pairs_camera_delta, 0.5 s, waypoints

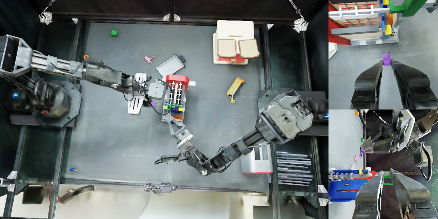R 15 28 896, -60 -77 22, -1 -27 -96, 10. L -54 -25 965, 46 32 83, -16 95 -27, 11. Camera 1035, -1 -26 -97

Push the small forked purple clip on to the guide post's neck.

R: position x=+0 y=+0 z=+0 rotation rx=-0.1 ry=+0.0 rz=+0.0 grip=-10 | L: position x=+1 y=+6 z=-4 rotation rx=-0.1 ry=+1.1 rz=+0.8 grip=-11
